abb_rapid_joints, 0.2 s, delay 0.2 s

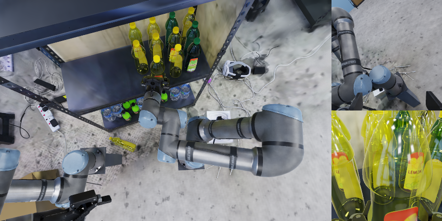R joints -12 -58 -140 -67 27 84, 419 -128 863, 88 -14 -44, -16 -99 0, 65. L joints -190 -45 -105 -70 100 27, -138 19 1138, 4 -77 -64, -83 33 -45, 87. Camera 3 -151 1677, 26 -1 -97, -4 -100 0
T_ROB_R: MoveAbsJ [-12.1,-58.2,-139.8,-66.7,26.5,83.6], vmax, fine, tool0;
T_ROB_R: g_MoveTo 64.9;
T_ROB_L: MoveAbsJ [-190.2,-45.1,-104.7,-70.4,100.1,27.3], vmax, fine, tool0;
T_ROB_L: g_MoveTo 86.6;

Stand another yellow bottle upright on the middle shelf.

T_ROB_R: MoveAbsJ [-19.5,-65.5,-141.4,-43.7,28.3,67.9], vmax, fine, tool0;
T_ROB_R: g_MoveTo 25.6;
T_ROB_L: g_MoveTo 87.3;
